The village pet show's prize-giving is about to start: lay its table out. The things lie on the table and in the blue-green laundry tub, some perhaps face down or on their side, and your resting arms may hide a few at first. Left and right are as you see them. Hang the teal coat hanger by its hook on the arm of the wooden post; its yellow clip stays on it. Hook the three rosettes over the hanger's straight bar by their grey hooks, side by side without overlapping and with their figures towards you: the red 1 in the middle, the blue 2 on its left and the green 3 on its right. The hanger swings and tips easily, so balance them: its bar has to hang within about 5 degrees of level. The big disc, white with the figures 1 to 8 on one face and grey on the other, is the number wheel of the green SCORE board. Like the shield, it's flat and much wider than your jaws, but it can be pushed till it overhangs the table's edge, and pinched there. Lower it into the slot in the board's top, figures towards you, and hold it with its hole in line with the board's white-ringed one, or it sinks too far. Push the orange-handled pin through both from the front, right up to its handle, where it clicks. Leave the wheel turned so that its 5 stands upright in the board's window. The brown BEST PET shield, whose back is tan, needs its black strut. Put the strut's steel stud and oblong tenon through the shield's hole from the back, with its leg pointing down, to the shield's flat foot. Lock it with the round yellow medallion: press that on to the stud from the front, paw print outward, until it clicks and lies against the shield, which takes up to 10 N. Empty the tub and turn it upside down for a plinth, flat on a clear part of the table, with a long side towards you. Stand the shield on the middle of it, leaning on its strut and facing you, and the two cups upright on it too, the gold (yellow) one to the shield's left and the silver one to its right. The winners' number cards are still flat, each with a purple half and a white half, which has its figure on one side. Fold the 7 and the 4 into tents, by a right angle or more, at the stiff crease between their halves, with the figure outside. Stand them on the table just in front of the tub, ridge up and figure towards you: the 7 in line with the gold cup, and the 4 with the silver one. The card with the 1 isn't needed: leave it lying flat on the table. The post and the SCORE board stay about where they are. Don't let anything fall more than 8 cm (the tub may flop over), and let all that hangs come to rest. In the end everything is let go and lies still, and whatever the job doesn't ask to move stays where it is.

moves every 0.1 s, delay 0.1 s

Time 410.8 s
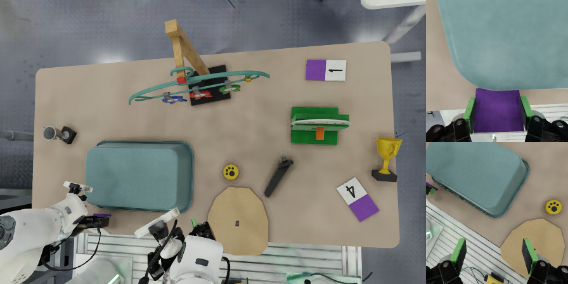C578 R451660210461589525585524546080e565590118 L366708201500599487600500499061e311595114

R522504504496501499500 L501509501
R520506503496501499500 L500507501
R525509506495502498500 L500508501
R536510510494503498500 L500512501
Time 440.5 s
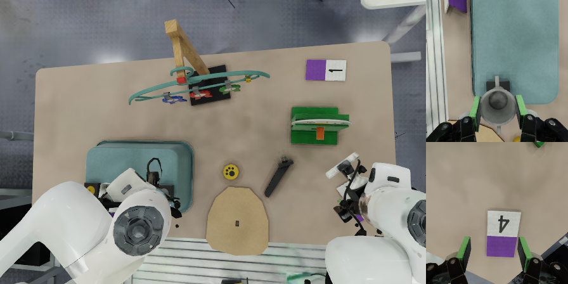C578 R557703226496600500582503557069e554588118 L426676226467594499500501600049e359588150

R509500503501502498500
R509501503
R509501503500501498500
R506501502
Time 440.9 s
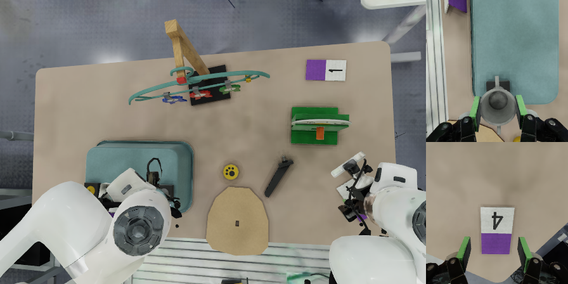C578 R560703226498600501583501556069e554588118 L426676226467594499500501600049e359588150

R503500503
R501499502
R501499502
R501499502
R501499502
R501499502
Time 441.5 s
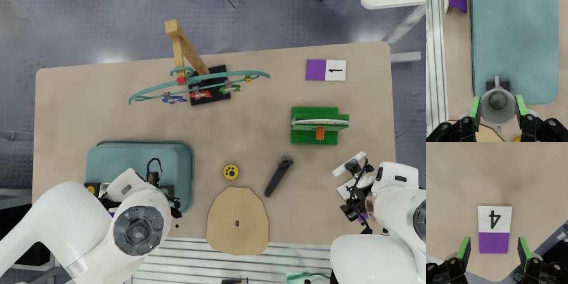C578 R561704226499600500583501555069e553588119 L426676226467594499500501600049e359588150

hold
hold
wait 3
R500513500 L500500500500500500522
R500526500 L500500500500500500522
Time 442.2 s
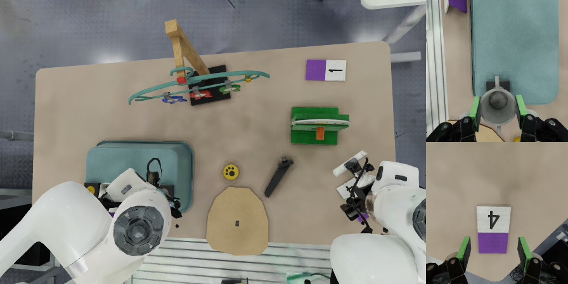C578 R561704227499600500583500555069e553587120 L426676226467594499500501600049e359588150

R500535501 L500500500500500500522
R500533501 L500500500500500500516
R500519501 L502490500500500500507
R500509500 L503481500
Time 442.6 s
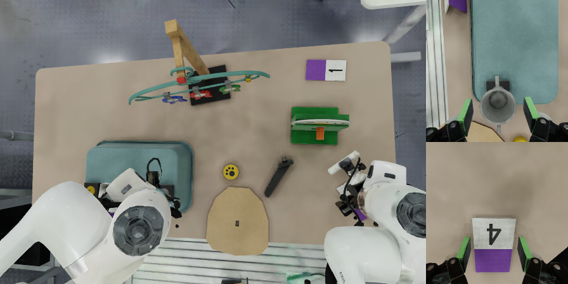C578 R561715227500600500583500555069e553586128 L426676226467594499500501600071e359588150

R500501500 L503479500
R500501500 L502484500
R499502500 L502490500
L503490500
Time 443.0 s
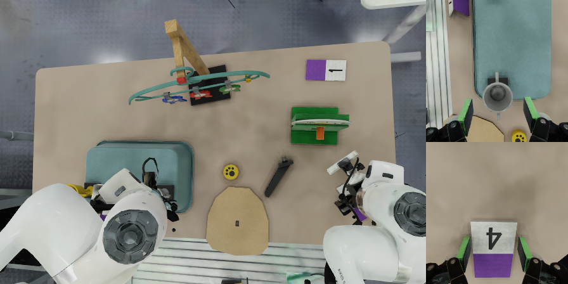C578 R561718227500600500583500555069e553586130 L427668226467594499500501600071e358588150

R500502500 L502491500
L502493500
L502494500
L502496500
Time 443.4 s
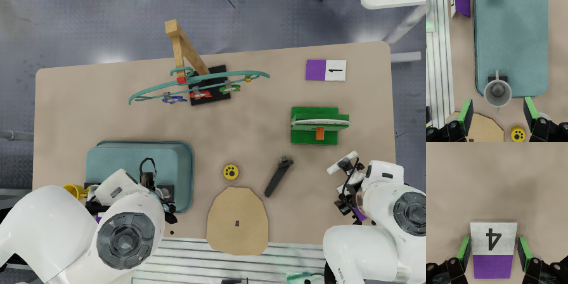C578 R561718227500600500583500555069e553586130 L428665226467594499500501600071e359588150

R499502500 L501498500
R500502500 L501500501
R500502500
R500502500
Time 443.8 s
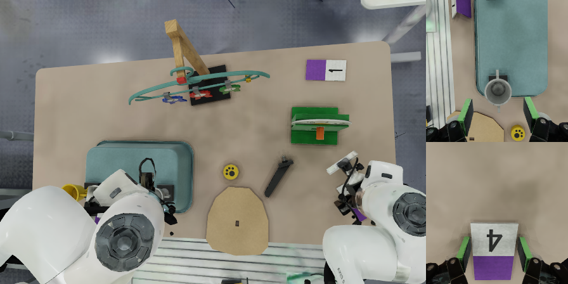C578 R561719227499600500583500555069e553586130 L428664226467594499500501600071e359588150

hold
R500502500
R500502500
R500502500
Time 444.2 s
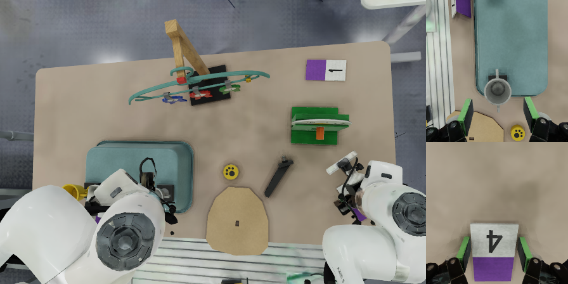C578 R561719227499600500583500555069e553586131 L428664226467594499500501600071e358588149

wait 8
R500500500
R500499500
hold
hold
hold
hold
R500499500500500499460 L499495489500498493460
R500499500500500499460 L499491479501496486460
R500499500500501499460 L496487471501496482460
R501501499499501500460 L495489472500496483460
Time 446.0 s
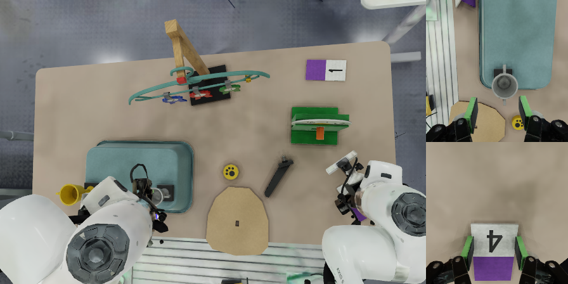C578 R560719227500600501583500555061e553586130 L429662223476597499497501600059e354586146

R501491499499500500460 L499492475499496483462
R501481499499500500460 L499492476499495483471
R500472500 L498489473499496483480
R500472499 L498489472499496483489
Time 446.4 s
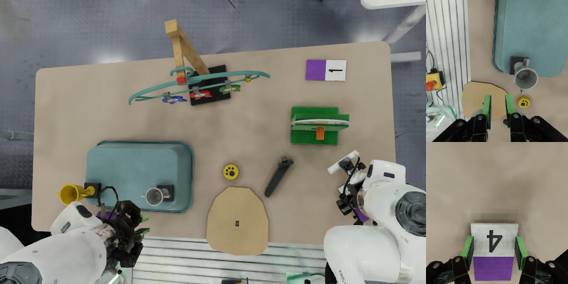C578 R561714227500600500584500555061e553587127 L428656211503600498490502599018e338586130

R488482497503492499490 L499490474499496483500
R476488495506484499490 L498491474499495483500
R467492492507482499490 L498495484499497490500
R470491492507482499490 L499500494500499497500
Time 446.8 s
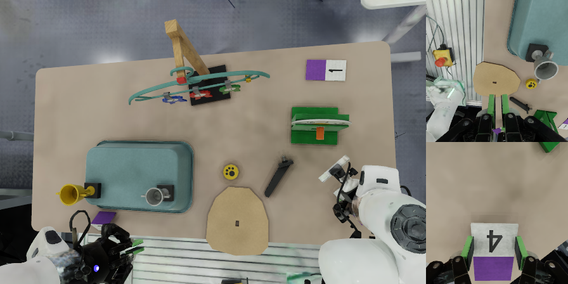C578 R554707226500600505574497567061e554588117 L428651201525597498485506599011e325589119

R472490495507482498490 L503503502
R471490494507482498490 L502501502
R471490493507483497490
R471490494507483497490
